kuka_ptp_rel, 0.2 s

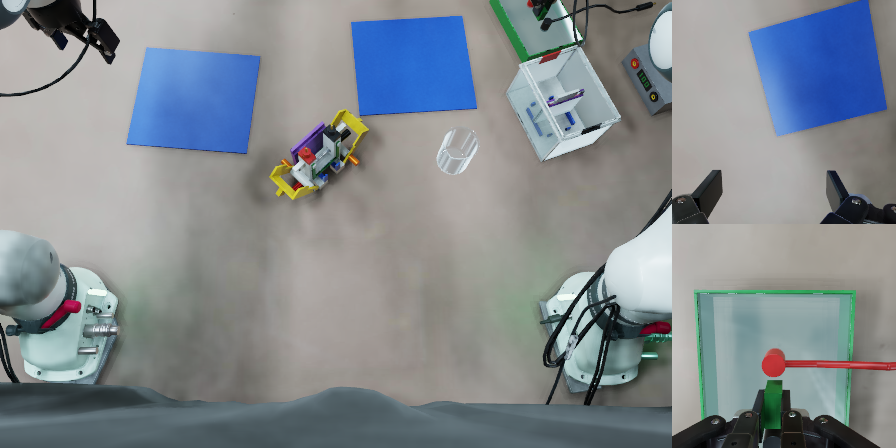R joints 5 37 0 -96 -1 130 -15, 667 -466 83, -5 -1 -100, 33 -94 -1, 15. L joints -6 -26 -8 -144 -3 118 7, 398 434 293, 0 0 -100, -32 -95 0, 88. Camera -172 1 1146, 29 0 -96, 1 -100 1

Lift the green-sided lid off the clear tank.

R: PTP_REL {A1 -0.01, A2 0.59, A3 0.00, A4 -0.03, A5 0.00, A6 0.61, A7 -0.02}
R: GRIP(0.0)
L: GRIP(88.2)
